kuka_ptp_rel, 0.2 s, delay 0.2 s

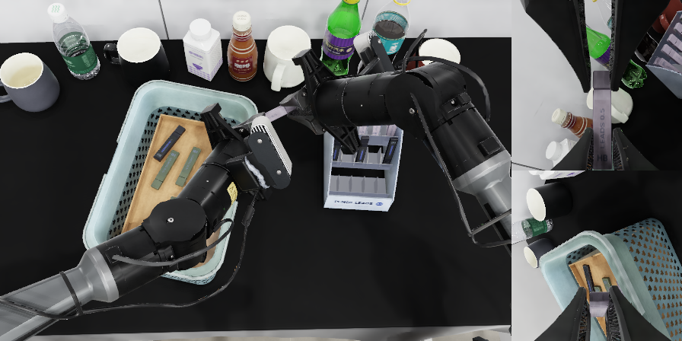R joints 26 87 -90 18 59 70, 345 -76 276, 43 51 -75, -59 -47 -66, 13. L joints -60 87 -67 76 29 -37, 328 -28 258, 81 -45 -37, -57 -46 -68, 12. Camera -5 4 856, 40 -3 -91, -6 -100 1

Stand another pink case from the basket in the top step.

R: PTP_REL {A1 0.00, A2 0.00, A3 0.00, A4 0.00, A5 0.00, A6 -0.08}
R: GRIP(8.0)
L: GRIP(37.5)
